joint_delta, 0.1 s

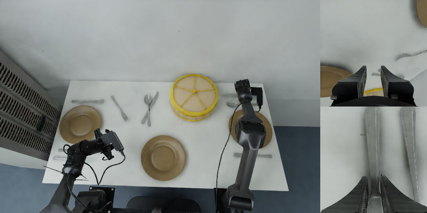R joints -7 144 -119 -27 56 101, 539 -460 26, 23 -41 -88, -96 5 -28, 13. L joints 4 67 -34 -27 42 80, 242 242 123, 39 -26 -89, 83 51 21, 25. Camera 12 -1 990, 43 2 -90, 1 -100 -2

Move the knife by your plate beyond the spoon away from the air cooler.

R494502509484484508487
